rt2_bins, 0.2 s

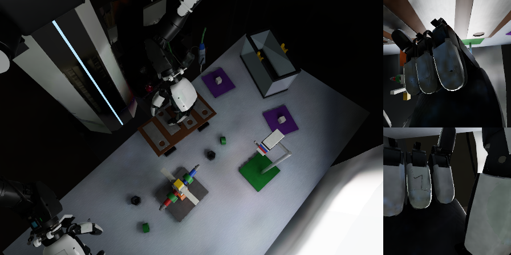R 411 -292 74, 35 69 -63, -89 45 0, 41, tips 39 101 69, 40 35 74, 23 74 8, 39 72 -5, 53 72 -17. L 230 92 107, 16 -86 -48, 85 37 -39, 43, tips 29 -106 73, 30 -38 76, 19 -74 9, 32 -73 -5, 47 -73 -20. Camera 541 -50 857, -27 23 -93, 65 76 0

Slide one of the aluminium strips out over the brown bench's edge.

0 128 128 128 128 128 128 127 128 128 128 128 128 128 128 128 128 128 128 128 128 128 128 121 129 128 128 129 129 125 128 128 128 128 128 128 128 128 128 128 128 128 128 128 128
